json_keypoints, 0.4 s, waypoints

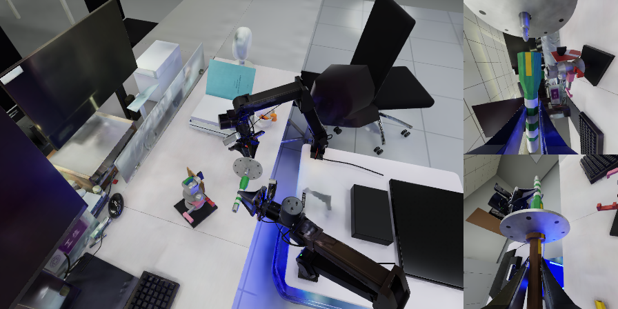R 284 21 222, -43 84 -31, 71 10 -70, 18. L 282 193 246, 96 -28 -6, -1 17 -98, 18. Camera 201 627 1023, 16 -60 -79, -97 -26 0
{"right": {"points": [336.4, -80.0, 259.7, 271.0, 19.4, 235.1, 297.8, 23.3, 208.9]}, "left": {"points": [166.8, 226.7, 253.2, 281.4, 196.0, 227.5, 281.8, 189.4, 264.7]}}

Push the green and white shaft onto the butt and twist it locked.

{"right": {"points": [335.2, -78.1, 260.2, 275.6, 22.1, 229.9, 289.6, 24.1, 215.7]}, "left": {"points": [167.3, 226.9, 254.7, 282.4, 194.6, 240.1, 282.2, 191.2, 259.8]}}
